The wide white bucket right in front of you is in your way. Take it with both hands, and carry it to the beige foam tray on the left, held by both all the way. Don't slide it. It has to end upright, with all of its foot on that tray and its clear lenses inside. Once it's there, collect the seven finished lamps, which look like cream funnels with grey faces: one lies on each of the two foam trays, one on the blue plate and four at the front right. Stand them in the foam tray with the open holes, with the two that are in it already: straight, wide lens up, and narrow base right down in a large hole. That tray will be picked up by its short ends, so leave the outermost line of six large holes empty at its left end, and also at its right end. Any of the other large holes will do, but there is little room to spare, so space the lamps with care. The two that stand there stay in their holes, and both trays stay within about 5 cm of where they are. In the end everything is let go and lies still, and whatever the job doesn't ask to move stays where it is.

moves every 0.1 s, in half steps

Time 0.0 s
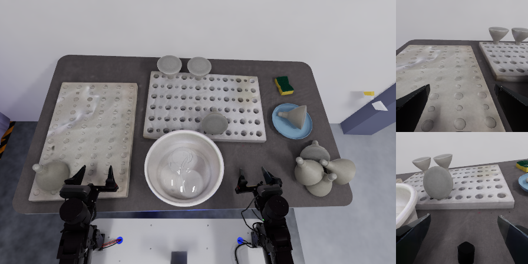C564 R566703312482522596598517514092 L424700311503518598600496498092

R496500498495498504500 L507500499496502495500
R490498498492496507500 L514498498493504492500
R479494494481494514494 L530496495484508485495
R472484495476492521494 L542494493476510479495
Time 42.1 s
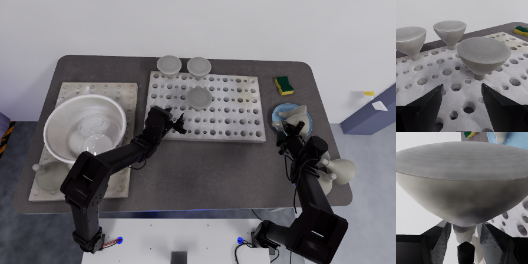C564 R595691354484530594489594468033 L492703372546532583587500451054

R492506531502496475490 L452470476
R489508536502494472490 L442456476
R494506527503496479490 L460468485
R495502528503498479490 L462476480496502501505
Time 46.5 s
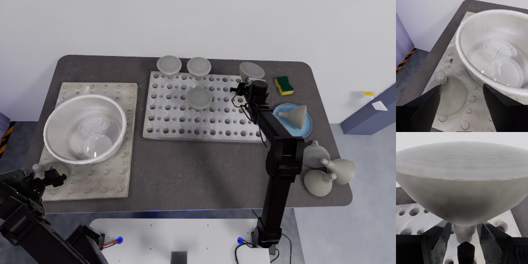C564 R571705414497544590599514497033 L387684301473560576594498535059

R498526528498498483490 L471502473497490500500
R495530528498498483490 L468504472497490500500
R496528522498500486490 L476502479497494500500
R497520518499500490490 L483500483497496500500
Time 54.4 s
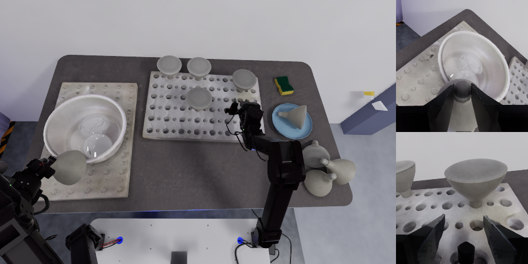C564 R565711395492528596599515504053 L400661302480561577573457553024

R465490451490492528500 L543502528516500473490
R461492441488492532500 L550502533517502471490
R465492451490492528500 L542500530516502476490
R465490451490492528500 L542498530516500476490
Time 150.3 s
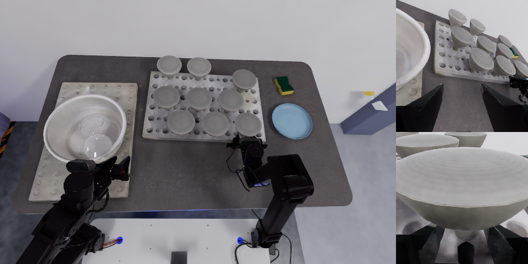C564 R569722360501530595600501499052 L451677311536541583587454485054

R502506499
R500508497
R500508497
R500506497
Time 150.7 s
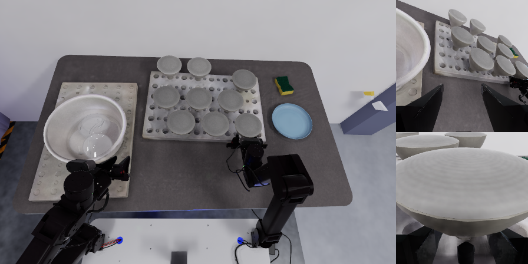C564 R569722360501530595600501499054 L451677311536541583587454485054

R502506499
R502504499
R498498489
R496494477
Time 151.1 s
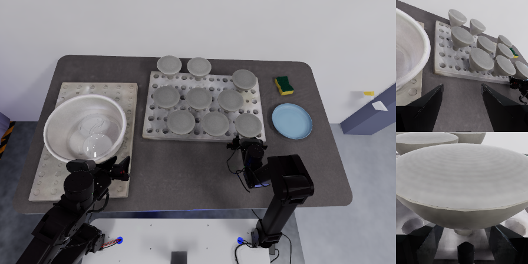C564 R569723359501532595600500499054 L451677311536541583587454485054

R496484456
R498476438
R500480457
R499474456
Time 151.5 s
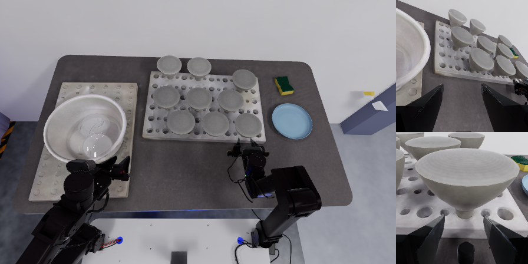C564 R568719349500531595600500500054 L451677311536541583587454485054

R500464439
R500442439
R500434452
R501452467
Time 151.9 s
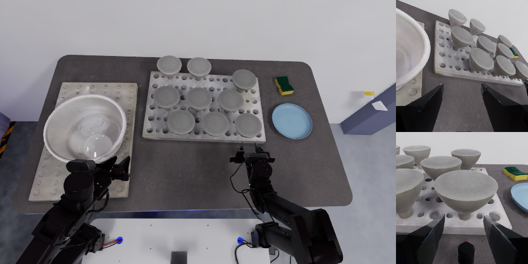C564 R568707339500528596600500500054 L451677311536541583587454485054

R503478476492502499500
R501492489493502501500
R500494497
R501496502
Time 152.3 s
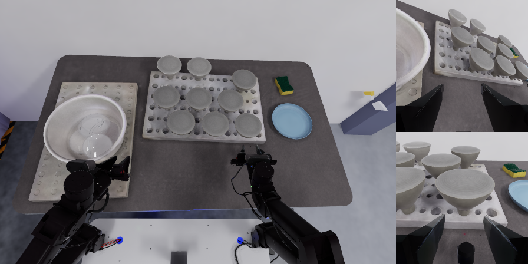C564 R568706336501532595600499500054 L451677311536541583587454485054

R500492503
R501492504
R501492504
R500492503
R500494503
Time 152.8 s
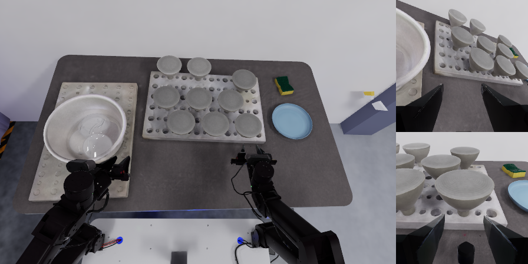C564 R568705337501532595600500499054 L451677311536541583587454485054

R500496503
hold
hold
hold
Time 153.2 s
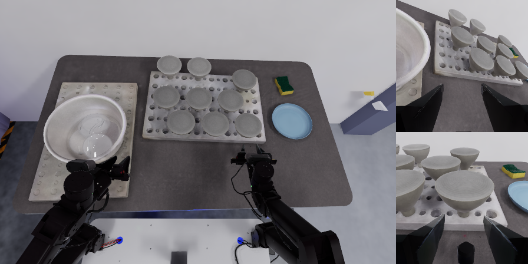C564 R568705337501532595600500499054 L451677311536541583587454485054

hold
hold
hold
hold
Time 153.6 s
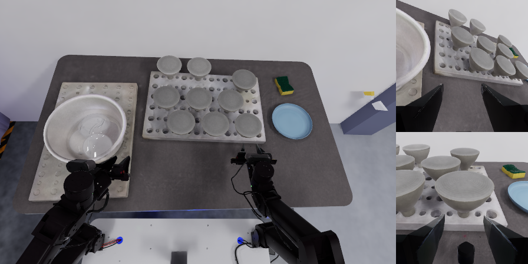C564 R568705337501531595600500499054 L451677311536541583587454485054

hold
hold
hold
hold
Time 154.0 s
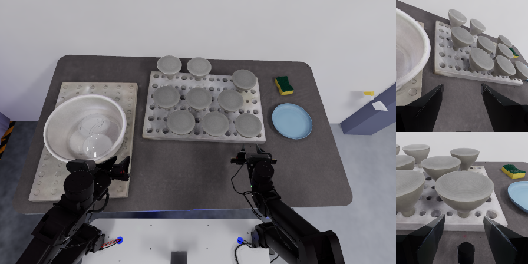C564 R568705337501531595600500499054 L451677311536541583587454485054

done
